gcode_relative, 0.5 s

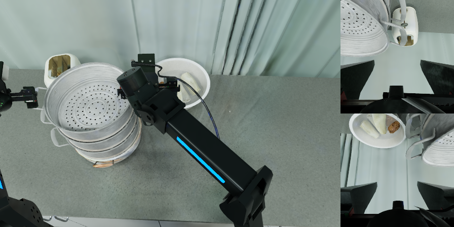R 455 50 405, 86 4 -52, -4 100 0, 83. L 412 435 397, 74 2 -67, -4 100 -1, 83. Camera -5 -17 949, 54 1 -84, 0 -100 -1

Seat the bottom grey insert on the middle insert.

T1 G91 G1 X0.2 Y-0.6 Z0.8 A0.0 B0.0 C0.0 S83.2
T2 G91 G1 X0.0 Y0.0 Z-0.2 A-0.1 B0.3 C0.0 S83.2
